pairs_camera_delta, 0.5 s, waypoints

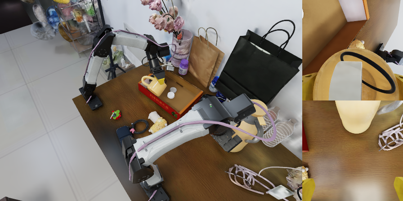R 246 112 660, 36 30 88, 57 68 -47, 94. L 48 -96 1011, 28 96 3, 14 -1 -99, 82. Camera 909, 0 -59 -81

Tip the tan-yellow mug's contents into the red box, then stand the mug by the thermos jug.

R: position x=+0 y=+0 z=+0 | L: position x=+38 y=-17 z=+2 rotation rx=-17.6 ry=+18.2 rz=-5.9 grip=-15
